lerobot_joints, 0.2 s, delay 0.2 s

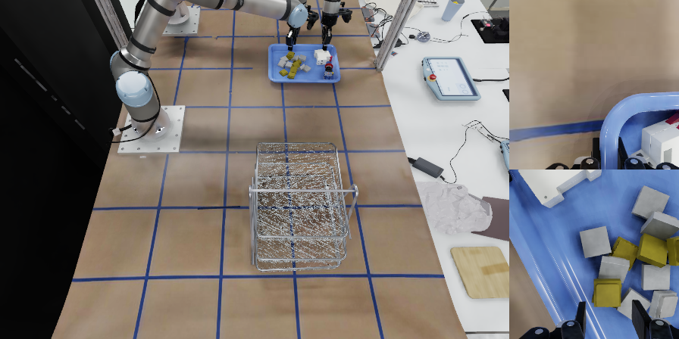R joints 116 -49 74 -116 -91 51, 604 68 76, 0 1 -100, -42 -91 0, 45. L joints -94 -142 -64 -63 75 -3, 775 122 20, -1 -26 -96, -2 -96 26, 16. Camera 430 -1127 988, 0 49 -87, 100 0 -1
{"right_j1.pos": 116.1, "right_j2.pos": -48.8, "right_j3.pos": 74.4, "right_j4.pos": -116.2, "right_j5.pos": -90.7, "right_j6.pos": 50.7, "right_grip.pos": 51, "left_j1.pos": -94.1, "left_j2.pos": -142.0, "left_j3.pos": -64.5, "left_j4.pos": -62.6, "left_j5.pos": 75.1, "left_j6.pos": -2.7, "left_grip.pos": 18}

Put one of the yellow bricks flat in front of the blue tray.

{"right_j1.pos": 115.9, "right_j2.pos": -46.9, "right_j3.pos": 76.2, "right_j4.pos": -119.9, "right_j5.pos": -90.5, "right_j6.pos": 50.6, "right_grip.pos": 52, "left_j1.pos": -94.1, "left_j2.pos": -142.0, "left_j3.pos": -64.5, "left_j4.pos": -62.6, "left_j5.pos": 75.1, "left_j6.pos": -2.7, "left_grip.pos": 0}
